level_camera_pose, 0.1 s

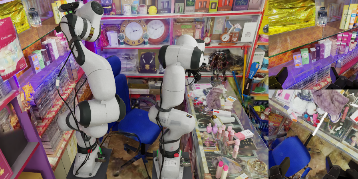R 417 802 1440, 2 97 25, 43 22 -88, 76. L -422 309 1210, -71 40 58, 64 0 77, 89. Camera 1111, -2 52 86, 100 5 0
R604700610502597525543522412076 L394577552429540558564500577089

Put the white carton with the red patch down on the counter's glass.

R626708603500598518515517403076 L394577552430540558564500577089
